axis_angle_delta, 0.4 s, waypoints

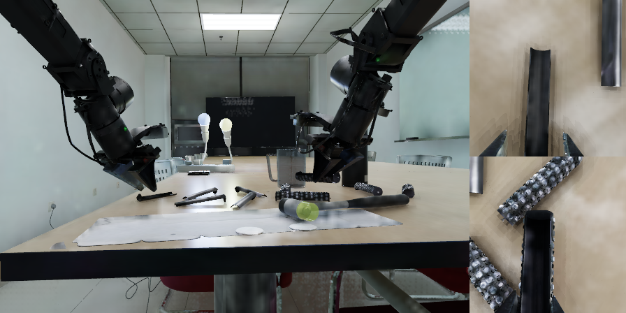R 534 -171 50, 46 31 -83, 55 -84 0, 20. L 552 181 29, 48 -32 -82, -54 -84 1, 36. Camera -46 -13 97, 100 2 -2, 2 -100 -1

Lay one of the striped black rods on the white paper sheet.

right position: -2.9 4.7 0.8; rotation: 0.17 -0.33 -0.93 3.6; gripper: 0.0
left position: 0.0 0.1 -1.5; rotation: 0.53 0.68 -0.52 0.6; gripper: 3.5
